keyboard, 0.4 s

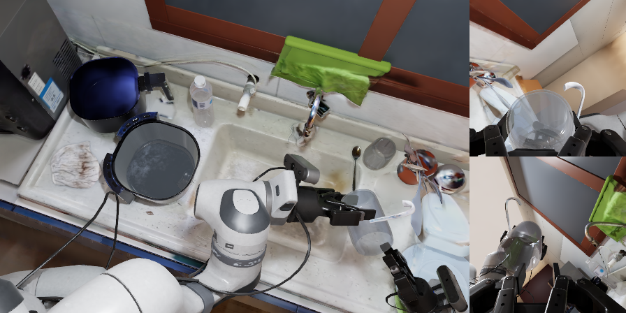R 353 928 131, -59 -50 64, 19 68 71, 40. L 270 808 211, 98 19 1, 16 -78 -60, 74. Camera 1193, 0 93 37, 100 0 0

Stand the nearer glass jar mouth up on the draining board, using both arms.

R> a27 r26 w32 x1 L> x40
